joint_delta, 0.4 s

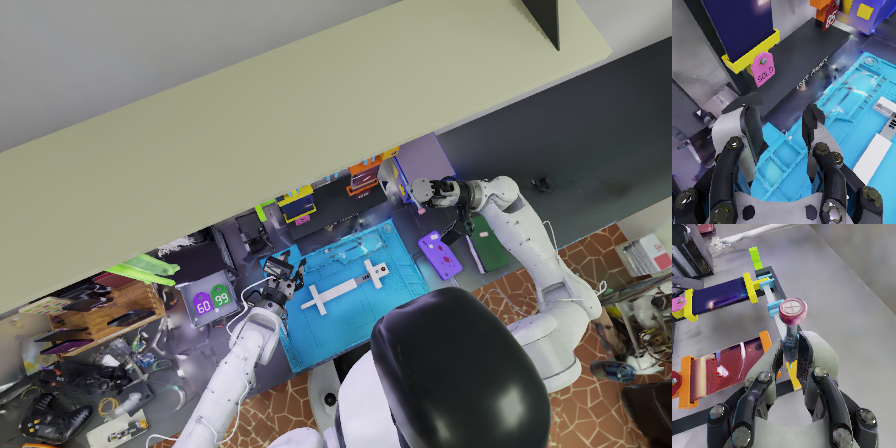R joints -81 -40 88 -96 -112 -6 -64, 414 -218 313, 32 90 29, 7 -33 94, 13. L joints 67 -27 -41 -121 41 3 -8, 415 109 162, 66 -67 -34, -73 -68 -5, 34. Camera 190 89 1228, 24 -11 -96, -41 -91 0

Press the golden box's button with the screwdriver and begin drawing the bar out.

R608473450581477512460487 L580426446448575717587501
